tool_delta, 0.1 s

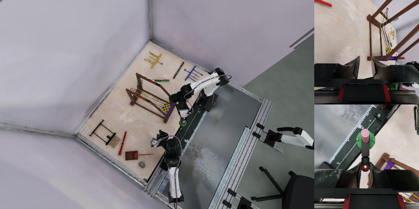R 195 1138 258, 9 71 -70, -99 1 -11, 25. L 18 1162 112, -62 39 68, 39 -60 70, 36. Camera 1298, 1 96 28, 100 -1 0

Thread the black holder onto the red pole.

R500500500500500500475 L510504503501498494501
